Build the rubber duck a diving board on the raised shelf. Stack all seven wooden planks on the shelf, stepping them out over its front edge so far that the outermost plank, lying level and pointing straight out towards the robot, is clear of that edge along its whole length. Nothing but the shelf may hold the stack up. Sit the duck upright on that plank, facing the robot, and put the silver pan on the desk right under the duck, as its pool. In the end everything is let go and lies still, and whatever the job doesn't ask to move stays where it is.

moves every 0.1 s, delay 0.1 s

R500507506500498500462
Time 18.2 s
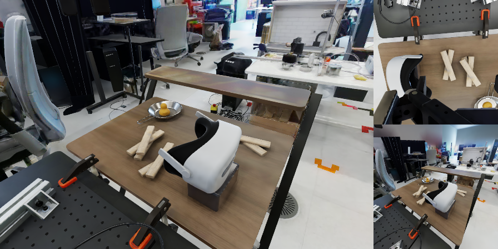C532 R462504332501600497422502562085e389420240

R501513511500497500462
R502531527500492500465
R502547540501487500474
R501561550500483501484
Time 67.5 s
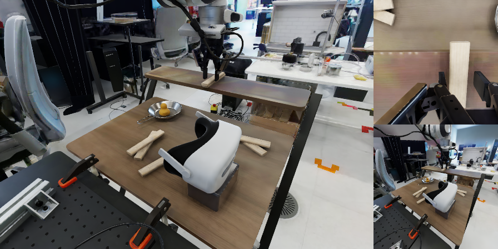C532 R518561422500600500417500556040e451472325

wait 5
R500491498
R500482497
R502477484502510500500
R503475471503520500500
R505482461504530500500
R505490455505537500500
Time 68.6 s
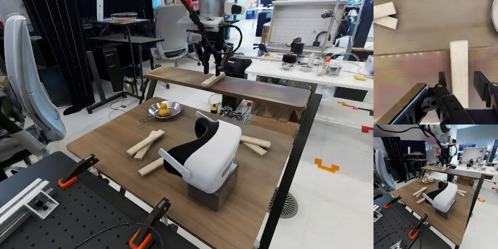C532 R519555420501600501424500565040e450466322

R502496454506540500500
R500500454506542500500
R499502456507543499500
R500503457507543498500
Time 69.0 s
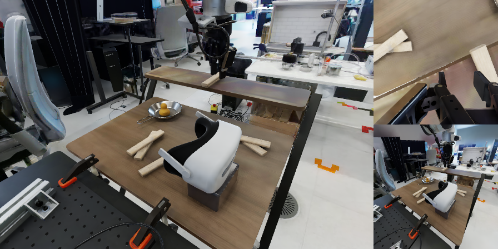C532 R523554406504600504460498592040e447452316

R501505460506543497500
R502508462506543497500
R504511466506543496500
R506514468506542496500
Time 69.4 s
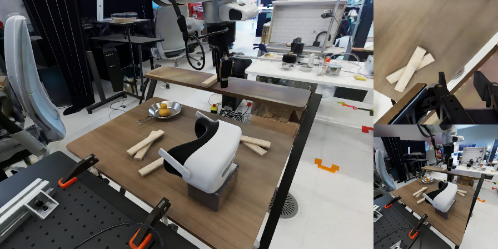C532 R525557395510599505503495600040e443445312

R510521469505539496500
R514527469504536496500
R518534470504524497500
R522541473503514497500
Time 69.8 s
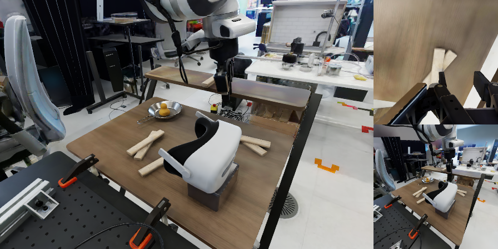C532 R527563385515599502535493593040e441444312

R522540480503507498500
R522537486503504498500
R519526494503502499500
R515516500503501499500
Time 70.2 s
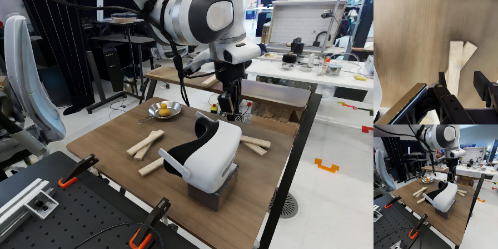C532 R531574377516599501543492590040e443446313

R512508505503500499500
R510503508503499499500
R510502508503499499500
R509502508503499499500
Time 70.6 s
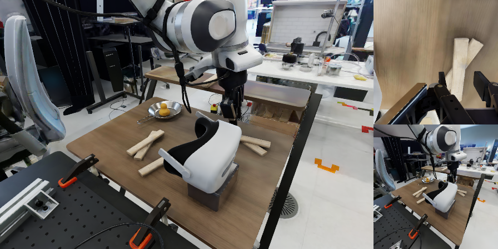C532 R532577376516599501544492590040e445448314

R509502508503499499500
R509503507
R508503505
R506503503
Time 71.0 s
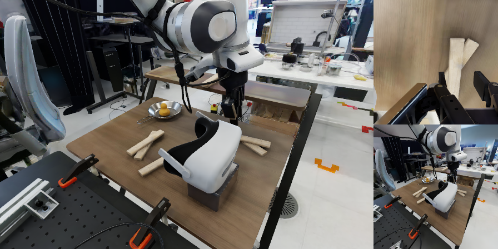C532 R533577377517599503543490590040e445448314

R504502502
hold
hold
hold
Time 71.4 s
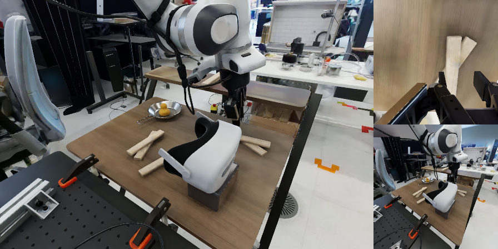C532 R535578378517598503543489590040e446450315

R499499499
R498499499
R498499499
R498499499
R498499499
R498499499
R498499499
R498499499
R498499499
R498499499
R498499499
R498499499
R498499499
R497506501
R496513503
R496523505
R497530506499501501500
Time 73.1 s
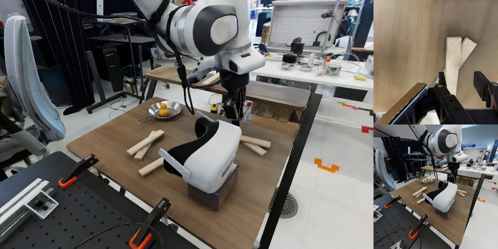C532 R534578378517599503543490590040e446450315

R499533507
R503528508
R506524509
R507520509
